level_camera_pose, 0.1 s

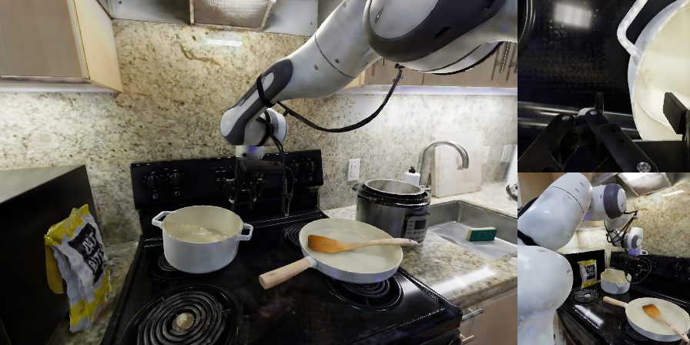R -62 297 685, -15 99 -2, -85 -15 -51, 60. Camera 424, -1 25 97, 100 2 0
R484574421485599498415485449060

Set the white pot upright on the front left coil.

R482574422483598498416484448060
